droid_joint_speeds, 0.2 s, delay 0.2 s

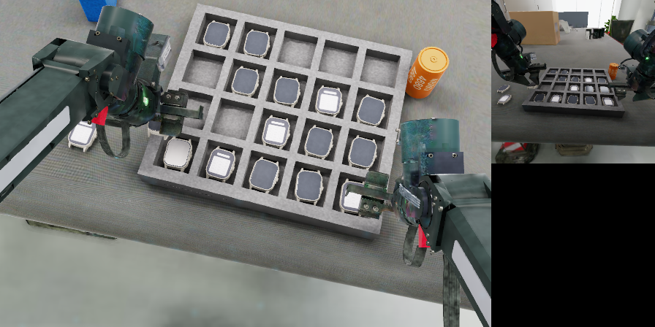R joints 12 118 81 -32 5 15, 442 -164 50, 30 -1 -95, 4 100 0, 52. L joints -8 125 96 -42 6 -6, 484 197 77, 27 -16 -95, 1 99 -16, 38. Camera 178 1 803, 34 8 -94, 22 -97 0

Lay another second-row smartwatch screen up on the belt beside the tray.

[0.00, 0.00, 0.00, 0.00, 0.00, 0.00, 0.41, 0.14, -0.26, -0.45, 0.36, -0.14, 0.19, 0.68]
